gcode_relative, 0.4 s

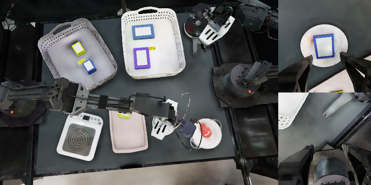R 140 -331 142, -1 0 -100, 63 -78 0, 52. L -136 -121 33, -5 -10 -99, -86 52 -1, 52. Camera -232 -28 833, 28 -1 -96, -8 -100 -1

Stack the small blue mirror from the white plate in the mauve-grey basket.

T1 G91 G1 X0.0 Y0.0 Z0.0 A0.0 B0.0 C0.0 S52.6
T2 G91 G1 X-1.4 Y-2.1 Z-2.8 A-0.3 B0.1 C0.5 S53.2
